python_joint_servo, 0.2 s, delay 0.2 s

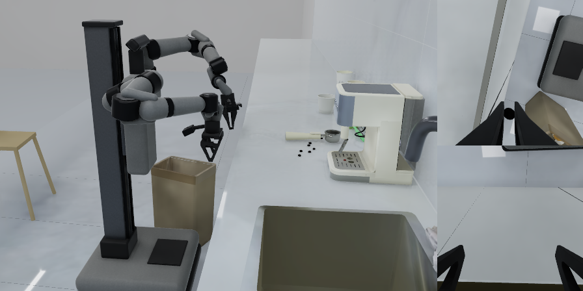R joints -27 85 -20 -142 -14 -47 -86, 308 -190 -15, 0 -1 -100, 3 100 -1, 89. L joints -93 38 -78 -116 67 65 -17, 362 9 33, 14 -16 -98, -97 -20 -11, 10. Camera 484 -1691 573, -9 93 -34, 99 10 0
right.servo_j([-0.472, 1.485, -0.342, -2.470, -0.239, -0.824, -1.500])
right.gripper.move(0.089)
left.servo_j([-1.622, 0.664, -1.368, -2.028, 1.170, 1.131, -0.305])
left.gripper.move(0.010)

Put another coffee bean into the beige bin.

left.servo_j([-1.756, 0.818, -1.492, -2.178, 1.218, 1.144, -0.380])
left.gripper.move(0.003)
